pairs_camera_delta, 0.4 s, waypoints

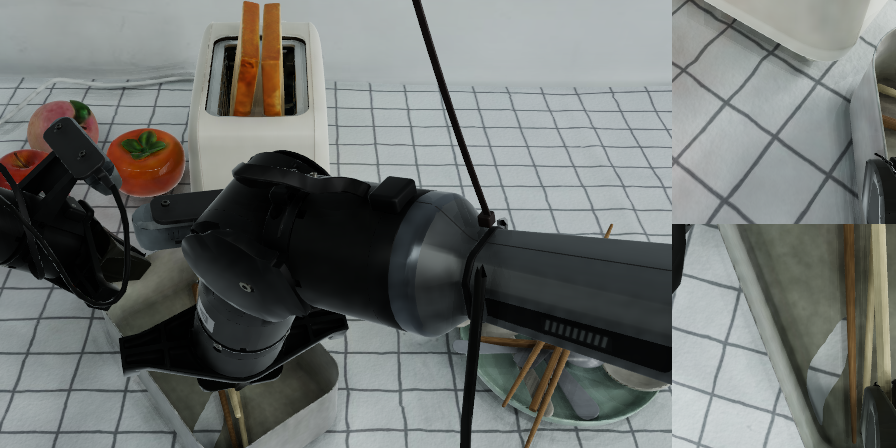R -80 106 517, -22 48 85, 94 -12 31, 4. L -183 36 634, 51 27 82, 62 54 -57, 2. Camera 520, 2 -73 -68

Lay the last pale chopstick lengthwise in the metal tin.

R: position x=-3 y=+33 z=+33 rotation rx=+0.0 ry=+0.1 rz=+0.5 grip=-4 | L: position x=+0 y=+0 z=+0 grip=-2
